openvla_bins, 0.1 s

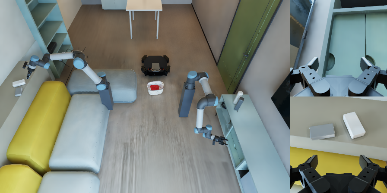R -1355 -242 2164, -58 61 55, -15 -73 66, 85. L 1015 572 2293, 82 26 -50, 17 73 66, 85. Camera 2311, 0 -67 -74

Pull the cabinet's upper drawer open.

128 128 128 128 128 128 255 130 128 128 128 128 128 255
